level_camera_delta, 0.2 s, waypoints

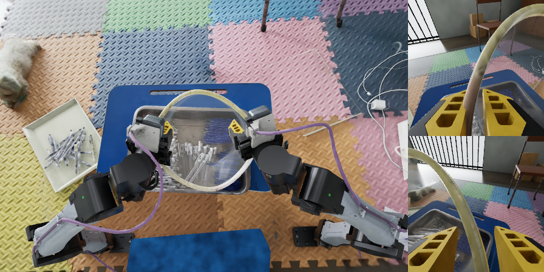R 70 598 267, -35 24 91, 93 -4 37, 45. L -134 600 259, 26 24 93, 96 4 -28, 12. Camera 871, -5 93 35, 100 5 0

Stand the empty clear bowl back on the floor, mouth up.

R497515502495500497455 L500500500500500500489
